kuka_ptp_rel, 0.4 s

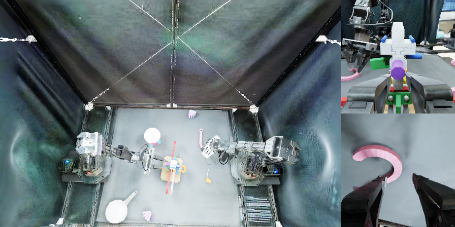R joints -23 -9 55 -11 27 -153, 130 -210 37, 19 22 -96, -76 65 0, 37. L joints 8 14 58 18 -73 -4, -2 28 134, -16 -99 -2, -99 16 0, 19. Camera -219 16 1240, 44 -1 -90, 1 -100 1

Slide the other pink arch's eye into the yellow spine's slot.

R: PTP_REL {A1 -0.63, A2 3.08, A3 0.04, A4 -0.59, A5 -3.04, A6 0.25}
R: GRIP(37.9)
L: GRIP(8.4)
